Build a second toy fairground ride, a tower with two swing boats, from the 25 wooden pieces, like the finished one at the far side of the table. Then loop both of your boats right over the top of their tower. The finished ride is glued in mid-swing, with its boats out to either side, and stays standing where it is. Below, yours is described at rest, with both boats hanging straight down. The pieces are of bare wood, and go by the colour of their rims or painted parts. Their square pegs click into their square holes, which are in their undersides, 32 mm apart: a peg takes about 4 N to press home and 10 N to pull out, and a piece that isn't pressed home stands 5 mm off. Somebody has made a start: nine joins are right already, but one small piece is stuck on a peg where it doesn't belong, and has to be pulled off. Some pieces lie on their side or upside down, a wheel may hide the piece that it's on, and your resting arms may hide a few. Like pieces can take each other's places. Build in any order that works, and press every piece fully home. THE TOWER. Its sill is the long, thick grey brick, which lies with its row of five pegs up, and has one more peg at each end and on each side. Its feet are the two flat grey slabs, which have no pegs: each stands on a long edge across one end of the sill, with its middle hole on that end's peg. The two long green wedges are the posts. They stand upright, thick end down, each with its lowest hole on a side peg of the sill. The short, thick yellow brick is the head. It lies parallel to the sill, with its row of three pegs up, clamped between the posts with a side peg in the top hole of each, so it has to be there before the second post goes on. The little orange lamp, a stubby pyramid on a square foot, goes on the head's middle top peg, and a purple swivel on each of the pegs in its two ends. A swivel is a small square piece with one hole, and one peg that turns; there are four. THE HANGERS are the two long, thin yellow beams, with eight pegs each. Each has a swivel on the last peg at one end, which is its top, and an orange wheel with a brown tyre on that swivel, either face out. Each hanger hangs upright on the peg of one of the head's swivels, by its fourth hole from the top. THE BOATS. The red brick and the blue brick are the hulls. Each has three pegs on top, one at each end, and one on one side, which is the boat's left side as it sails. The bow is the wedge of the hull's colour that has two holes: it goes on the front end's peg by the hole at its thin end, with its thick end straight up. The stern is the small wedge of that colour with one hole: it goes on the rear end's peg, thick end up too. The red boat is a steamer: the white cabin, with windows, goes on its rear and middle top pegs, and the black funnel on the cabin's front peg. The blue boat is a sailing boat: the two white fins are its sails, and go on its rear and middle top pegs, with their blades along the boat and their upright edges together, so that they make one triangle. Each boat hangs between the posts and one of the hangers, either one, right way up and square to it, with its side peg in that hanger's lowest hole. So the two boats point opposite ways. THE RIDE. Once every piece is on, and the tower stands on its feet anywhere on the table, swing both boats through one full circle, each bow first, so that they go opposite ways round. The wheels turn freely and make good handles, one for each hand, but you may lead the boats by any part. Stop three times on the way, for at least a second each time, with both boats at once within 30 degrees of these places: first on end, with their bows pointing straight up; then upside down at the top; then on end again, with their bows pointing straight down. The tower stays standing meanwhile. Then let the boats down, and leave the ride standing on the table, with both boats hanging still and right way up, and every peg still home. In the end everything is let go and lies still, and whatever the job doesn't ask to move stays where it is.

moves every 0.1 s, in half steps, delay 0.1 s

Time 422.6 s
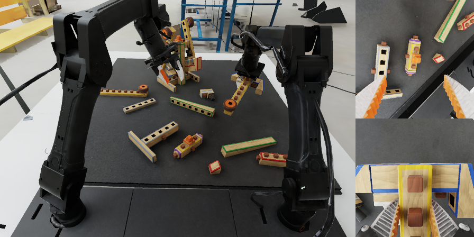C539 R580604445526588540582502443031 L497577397549586486571452448064

R504584474475494503490
R503584475475496503490
R502586477477496504490
R504582478478498502490
R506574479481498504490
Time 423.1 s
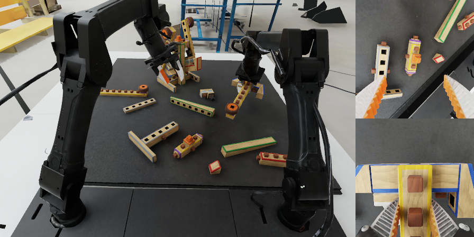C539 R581610445526590536583499444031 L497577397549586486571452448064

R506572479481498504490
R506572479481498504490
R505578476480498503490
R504576474480498503490
R502570473480498503490
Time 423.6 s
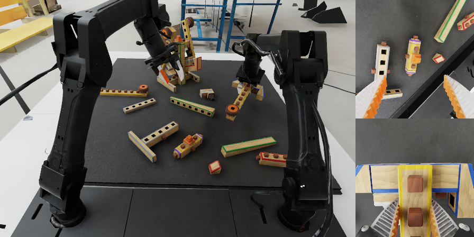C539 R582612446525590536583499444031 L497577397549586486571452448064

R500564472480498503490
R500562472480498503490
R501562470480498503490
R500560472480498503490
R500560472480498503490
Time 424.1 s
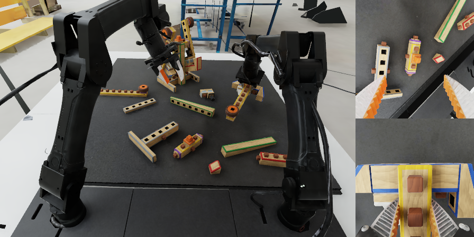C539 R582613446525590536583499444031 L497577397549586486571452448064

R500560472480498503490
R500558472481498504490
R500556472481498504490
R500550472482498502490
R501544475484498502490
R501544475484498502490
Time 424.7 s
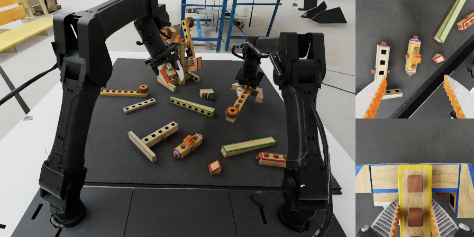C539 R582615446525590535583499444031 L497577397549586486571452448064

R499544474484498502490
R501544475485500501490
R501544475485500501490
R501544475485500501490
R499544474485500501490
R501544475485500501490
R500538477487500501490
R502530479489500502490
R501526481489500502490
R501526481489500502490
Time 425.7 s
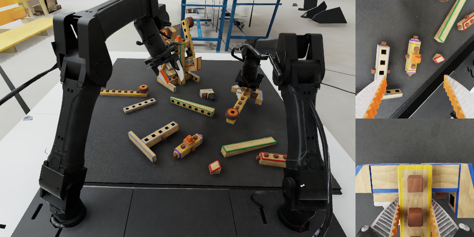C539 R582617445525591533583497444031 L497577397549586486571452448064

R501524481489500502490
R501524481489500502490
R501524481489500500490
R501524481490500503490
R501524481489500502490
R501524481489500502490
R501524481489500500490
R500522483491500501490
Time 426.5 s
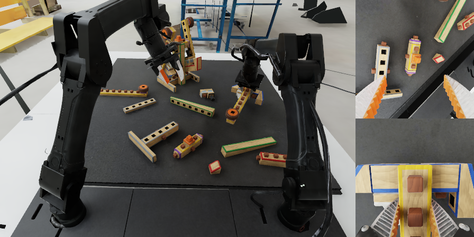C539 R582618445525591533583497444031 L497577397549586486571452448064

R501522481491500501490
R501522481491500501490
R500522483491500501490
R499518485491500501490
R499518485491500501490
